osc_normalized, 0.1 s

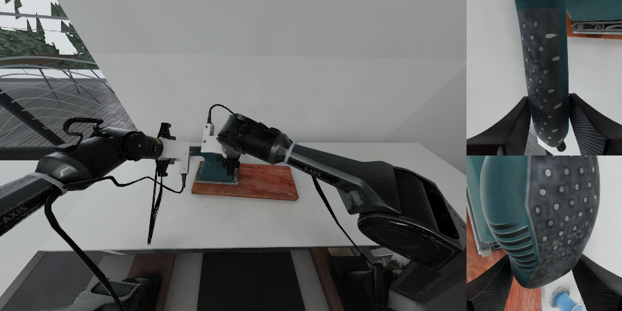R 364 47 178, 54 1 -84, 84 -7 54, 61. L 369 258 191, 66 -2 -75, -75 4 -66, 37. Camera 32 55 526, 68 -3 -73, -2 -100 2

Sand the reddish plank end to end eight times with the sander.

[0.000, -0.002, 0.001, 0.000, 0.000, 0.000, 0.47, 0.000, -0.004, 0.001, 0.002, -0.001, -0.004, 1.00]
